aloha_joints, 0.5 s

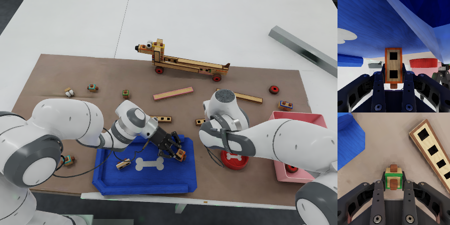R joints 7 4 17 -137 -2 141 -32, 447 -186 20, 0 0 -100, 87 -49 0, 32. L joints -9 18 -30 -129 -71 125 -42, 336 -51 45, -40 -78 -49, 89 -46 1, 32. Camera 0 -1 975, 51 1 -86, 6 -100 2
[-0.154, 0.314, -0.529, -2.260, -1.238, 2.180, -0.740, 0.36, 0.131, 0.078, 0.299, -2.385, -0.040, 2.460, -0.562, 0.37]

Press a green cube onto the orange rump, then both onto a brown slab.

[-0.157, 0.313, -0.529, -2.264, -1.231, 2.181, -0.748, 0.00, 0.133, 0.068, 0.300, -2.383, -0.036, 2.445, -0.562, 0.00]
